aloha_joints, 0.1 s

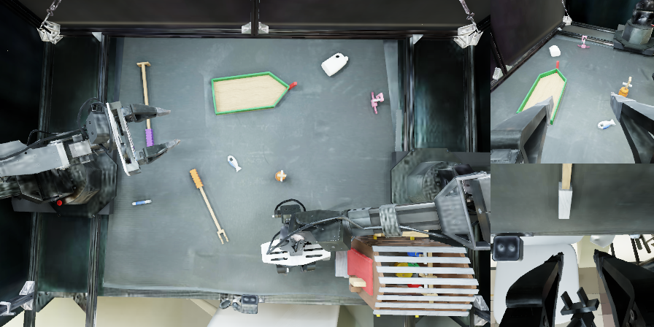R joints 12 16 19 42 58 74, -212 -108 82, -56 -7 -83, 10 -99 1, 31. L joints 24 -41 72 16 -20 -20, 114 176 220, 31 -93 -21, -93 -34 12, 62. Camera -6 -1 870, 7 2 -100, 2 -100 -2
[0.426, -0.710, 1.259, 0.271, -0.345, -0.343, 1.00, 0.214, 0.283, 0.335, 0.726, 1.005, 1.283, 0.50]

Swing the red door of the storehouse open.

[0.426, -0.710, 1.259, 0.271, -0.345, -0.343, 1.00, 0.216, 0.206, 0.231, 0.612, 1.202, 1.253, 0.51]
